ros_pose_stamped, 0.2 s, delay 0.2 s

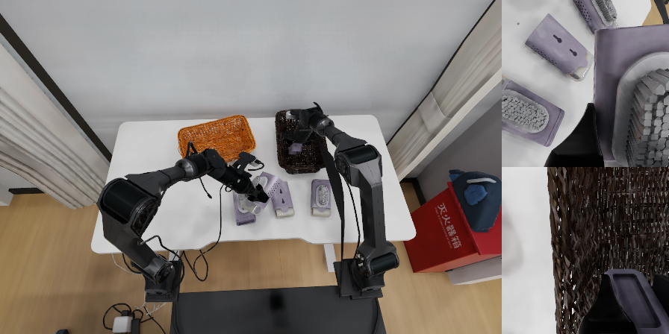R 484 -149 101, 20 7 -98, -2 -100 -8, 43. L 217 11 208, -10 -66 -74, -65 -52 56, 71. Camera -148 47 1014, 50 -2 -87, -1 -100 1
right_pose: {position: {x: 0.4840, y: -0.1488, z: 0.1009}, orientation: {x: -0.994, y: 0.016, z: -0.099, w: 0.038}}
right_gripper: {position: 0.0427}
left_pose: {position: {x: 0.2174, y: 0.0107, z: 0.2080}, orientation: {x: 0.869, y: -0.340, z: 0.080, w: 0.351}}
left_gripper: {position: 0.0710}

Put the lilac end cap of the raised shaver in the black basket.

right_pose: {position: {x: 0.4847, y: -0.1446, z: 0.0804}, orientation: {x: -0.993, y: 0.013, z: -0.107, w: 0.042}}
right_gripper: {position: 0.0623}
left_pose: {position: {x: 0.2175, y: 0.0106, z: 0.2082}, orientation: {x: 0.869, y: -0.340, z: 0.079, w: 0.352}}
left_gripper: {position: 0.0300}
